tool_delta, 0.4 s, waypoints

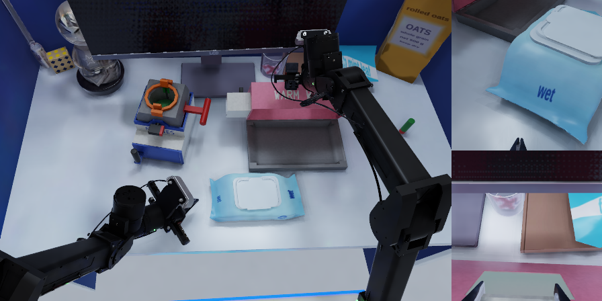R 209 663 561, -2 71 70, 100 0 3, 50. L -58 796 277, 75 45 49, 54 0 -84, 0. Camera 851, 2 89 46, 100 -2 0

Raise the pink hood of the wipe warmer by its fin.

R501500505500498500516 L500500500500500500500
